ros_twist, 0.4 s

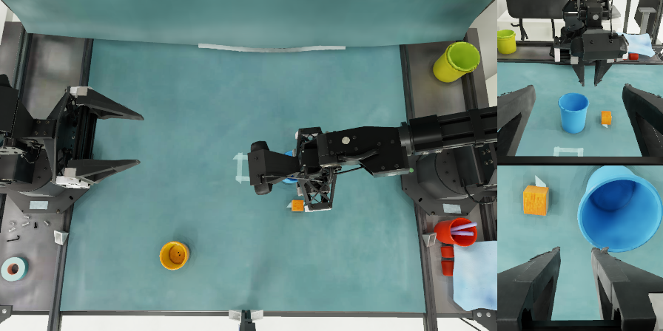R -29 -124 132, -1 -2 -100, 100 9 -1, 22. L -3 180 309, -1 -100 -4, -100 1 2, 66. Camera -146 3 788, 21 -1 -98, 1 -100 1

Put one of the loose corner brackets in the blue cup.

right_twist: {linear: {x: -0.107, y: -0.240, z: -0.011}, angular: {x: -0.01, y: 0.01, z: 0.94}}
right_gripper: {position: 0.031}
left_twist: {linear: {x: 0.000, y: 0.000, z: 0.000}, angular: {x: 0.00, y: 0.00, z: 0.00}}
left_gripper: {position: 0.066}
